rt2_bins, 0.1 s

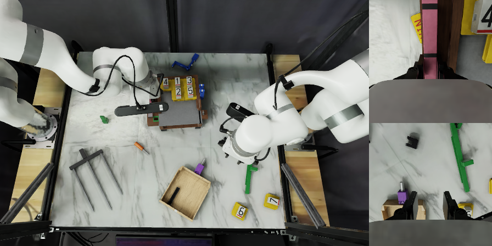R -148 -230 175, 0 0 -100, -49 -87 0, 37. L 90 80 109, 0 -1 -100, 8 -100 1, 18. Camera -317 -66 991, 33 1 -94, 1 -100 0

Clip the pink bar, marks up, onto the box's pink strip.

0 128 128 128 128 128 128 146 128 128 128 128 128 128 205
